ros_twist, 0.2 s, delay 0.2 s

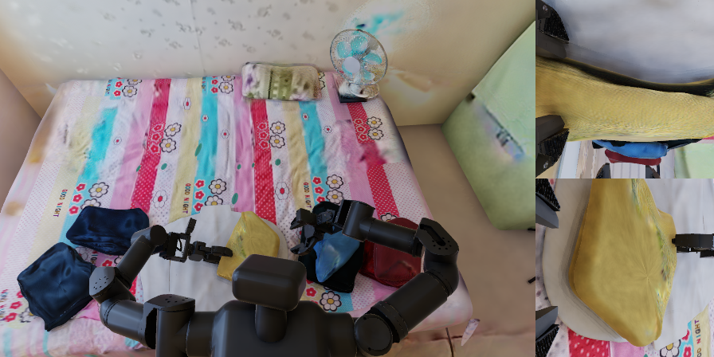R 396 -71 129, 1 64 -77, 100 0 1, 82. L 342 171 58, -2 -90 -44, -1 -44 90, 60. Camera -110 10 1296, 57 1 -82, 2 -100 1

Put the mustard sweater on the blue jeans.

right_twist: {linear: {x: 0.006, y: 0.070, z: -0.166}, angular: {x: 0.00, y: 0.00, z: 0.00}}
right_gripper: {position: 0.082}
left_twist: {linear: {x: 0.000, y: 0.000, z: 0.000}, angular: {x: 0.00, y: 0.00, z: 0.00}}
left_gripper: {position: 0.023}
